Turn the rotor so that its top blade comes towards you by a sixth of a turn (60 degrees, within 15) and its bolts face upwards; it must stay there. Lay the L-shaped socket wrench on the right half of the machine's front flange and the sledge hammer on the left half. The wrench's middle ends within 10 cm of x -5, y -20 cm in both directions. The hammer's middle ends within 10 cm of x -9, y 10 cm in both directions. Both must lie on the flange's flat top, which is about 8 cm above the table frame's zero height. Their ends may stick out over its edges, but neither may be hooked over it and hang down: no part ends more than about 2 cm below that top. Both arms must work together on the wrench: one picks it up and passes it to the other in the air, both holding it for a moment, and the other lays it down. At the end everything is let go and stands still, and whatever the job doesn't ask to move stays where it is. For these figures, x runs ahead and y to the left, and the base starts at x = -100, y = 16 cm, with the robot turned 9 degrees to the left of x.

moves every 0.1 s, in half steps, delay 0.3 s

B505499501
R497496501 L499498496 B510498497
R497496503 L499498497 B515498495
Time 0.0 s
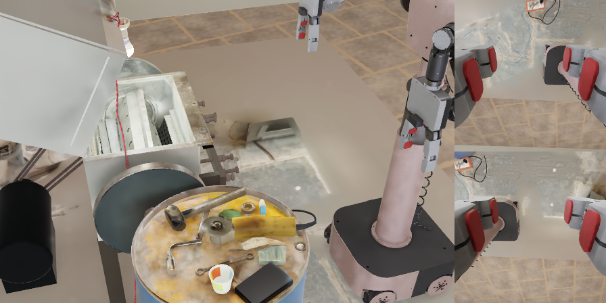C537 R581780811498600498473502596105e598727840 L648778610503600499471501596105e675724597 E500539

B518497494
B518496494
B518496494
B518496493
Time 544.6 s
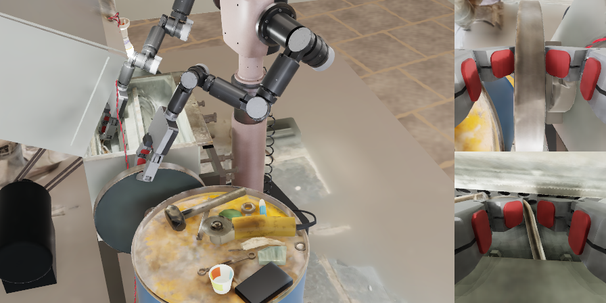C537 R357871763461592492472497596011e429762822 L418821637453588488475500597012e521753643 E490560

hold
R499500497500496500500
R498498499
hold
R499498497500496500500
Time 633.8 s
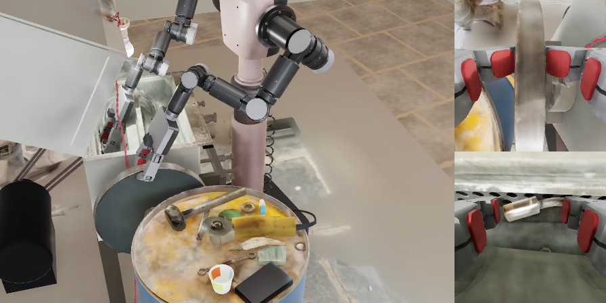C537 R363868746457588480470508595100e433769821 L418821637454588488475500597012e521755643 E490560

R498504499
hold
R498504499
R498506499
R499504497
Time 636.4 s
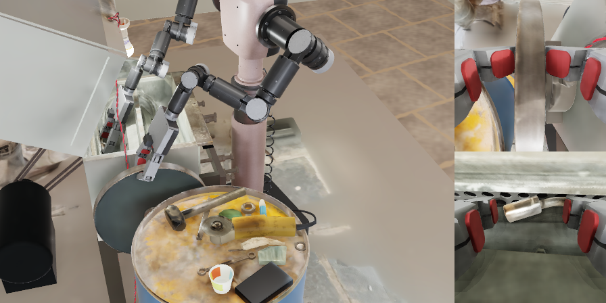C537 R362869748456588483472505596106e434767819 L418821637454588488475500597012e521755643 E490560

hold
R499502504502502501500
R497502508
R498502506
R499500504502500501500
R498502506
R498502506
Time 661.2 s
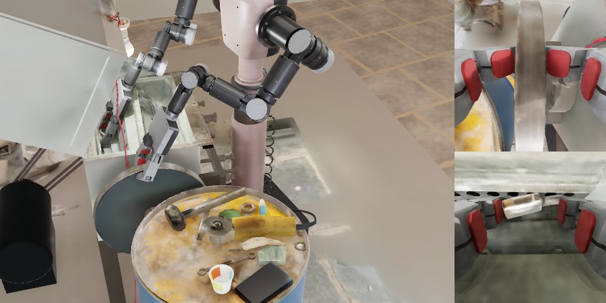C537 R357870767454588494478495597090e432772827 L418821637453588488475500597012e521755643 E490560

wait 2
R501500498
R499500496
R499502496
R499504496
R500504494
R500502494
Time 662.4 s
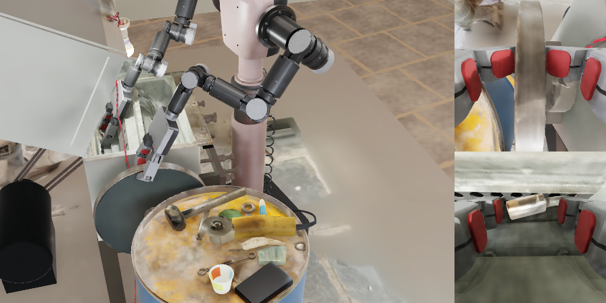C537 R357870765453588494478495597090e432770824 L418821637453588488475500597012e521755643 E490560

R501500496
R502500494
R500502494
R499502496
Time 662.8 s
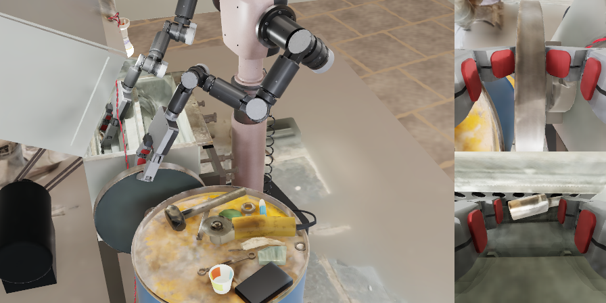C537 R357871764453588494478495597090e433770823 L418821637453588488475500597012e521755643 E490560

R501500496
R502500494
R499502496
hold
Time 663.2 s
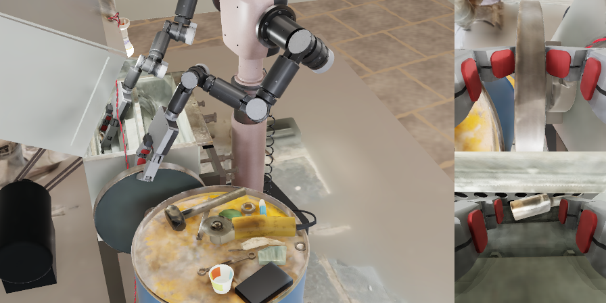C537 R358871763453588495479495598090e433769822 L418821637453588488475500597012e521755643 E490560

R500500500
hold
hold
hold
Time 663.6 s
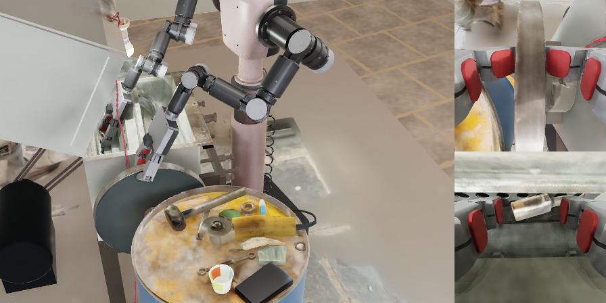C537 R358871763453588494479495598090e433768822 L418821637453588488475500597012e521755643 E490560

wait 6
R501500496
R502502494
R502502494
R500500494498500499500
R500500494
R501502496
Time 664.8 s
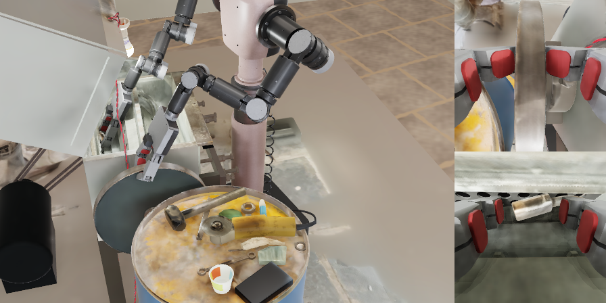C537 R358871762453588495478495597090e433768821 L418821637453588488475500597012e521755643 E490560

R501500496
R499500496
R500502494498498499500
R502502494e498504506
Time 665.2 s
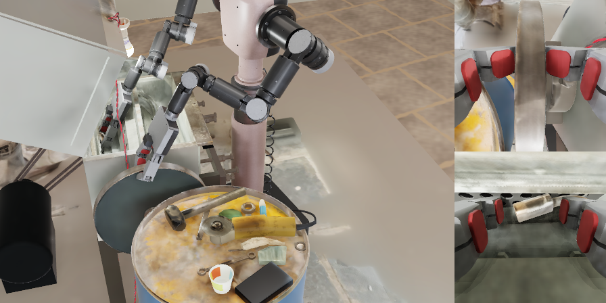C537 R358871761454588494478495598090e433768821 L418821637453588488475500597012e521755643 E490560

R502500494
R499500496
R499502496
R502502494
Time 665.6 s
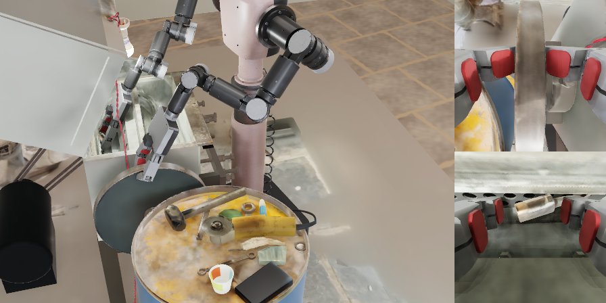C537 R358871760454588493478496597091e433768821 L418821637453588488475500597012e521755643 E490560

R502500494
hold
Re499508508
Re499508508
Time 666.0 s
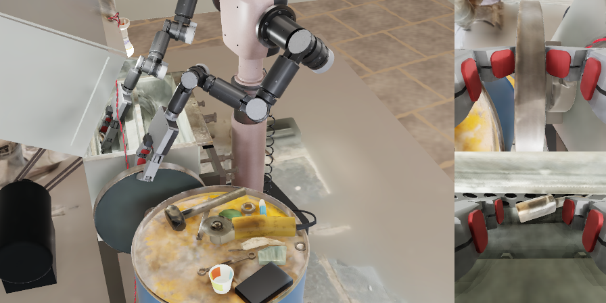C537 R358871760454588493478496597091e433767820 L418821637453588488475500597012e521755643 E490560

hold
hold
hold
R502494501496498499500e497518520
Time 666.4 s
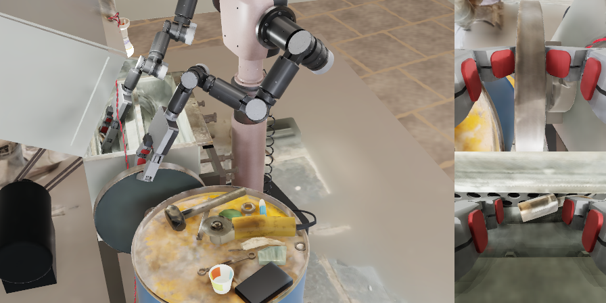C537 R359871759454588493478497597091e433767820 L418821637453588488475500597012e521755643 E490560

R506488502e498526531
R504494501
hold
hold
hold
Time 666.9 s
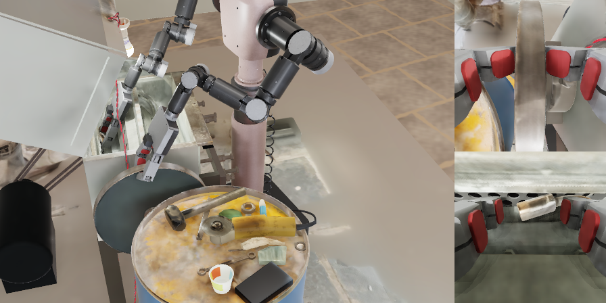C537 R359870759455589491477498597090e432770823 L418821637453588488475500597012e521755643 E490560

hold
R502500494498498499500
R503500492
R503500492
R503500492
R500500494498498499500
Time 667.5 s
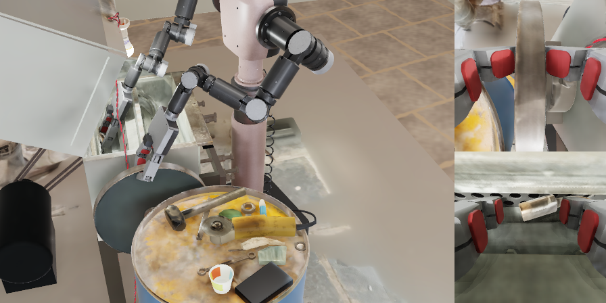C537 R359869759455589490476499597090e432770823 L418821637453588488475500597012e521755643 E490560

R500500494
R502500494
R502502494
R502502494
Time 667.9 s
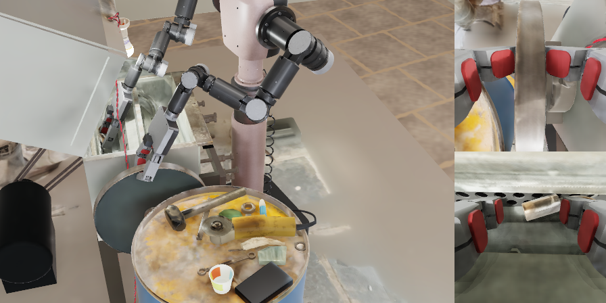C537 R360869757455589489475500597090e432770823 L418821637453588488475500597012e521755643 E490560

R501500496497500501500
hold
R501502496
R502500494
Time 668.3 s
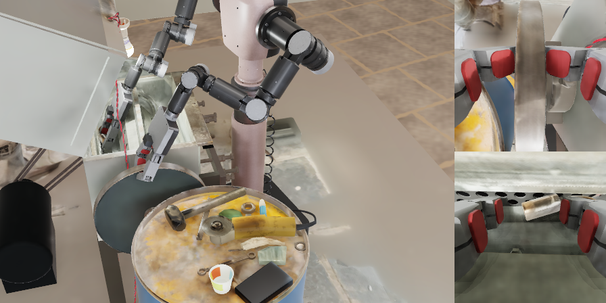C537 R360870756455589488475500597090e432770822 L418821637453588488475500597012e521755643 E490560

R501500496
R500500494
R501500496498500499500
R502500494
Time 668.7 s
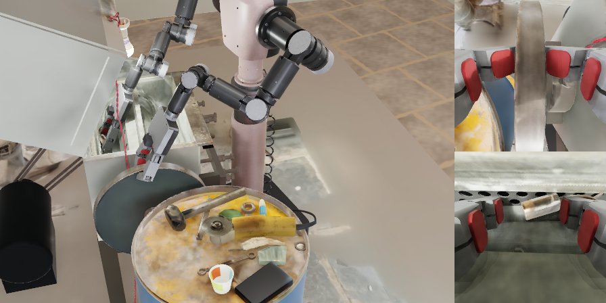C537 R360870756455588488475501597090e433770823 L418821637453588488475500597012e521755643 E490560

R501502496
hold
hold
hold
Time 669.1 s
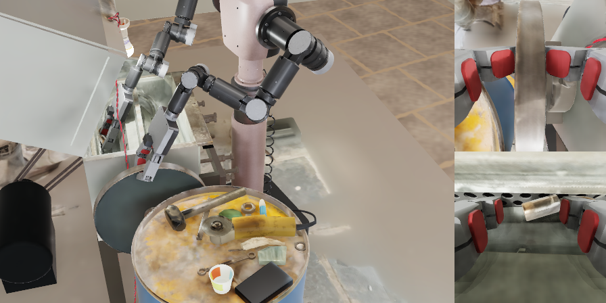C537 R360869755455588487475502597090e433770822 L418821637453588488475500597012e521755643 E490560

hold
R503500492498498499500
R505500485
R506500483496498499500
R504498482
R501500492
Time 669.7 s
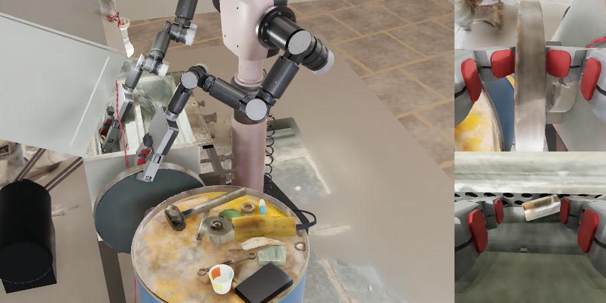C537 R361869754455588486475502597090e433770822 L418821637453588488475500597012e521755643 E490560

R503500492498498499500
R505500487
R504500489
R503500491498498499500
